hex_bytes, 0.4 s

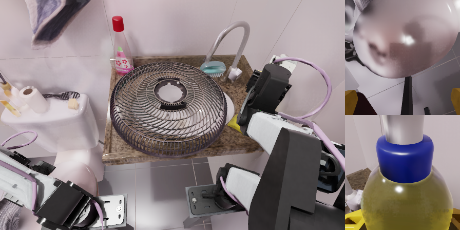R 332 370 420, 57 19 80, 82 -1 -58, 53. L -472 726 178, -24 97 2, 35 7 94, 94. Camera 553, 5 81 59, 100 -6 0

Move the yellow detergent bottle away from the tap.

7C180480F800800800DB692795E68E79F8828DF000
